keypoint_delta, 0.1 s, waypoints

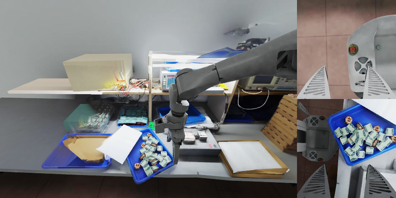R 119 537 404, 0 100 0, -9 0 100, 119. L -247 905 41, -5 99 10, 100 6 -7, 119. Base. Camera 675, 0 50 87, 100 0 0

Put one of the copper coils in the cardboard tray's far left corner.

R500500500501501500499499500 L500500500496500501505500499 B515504501
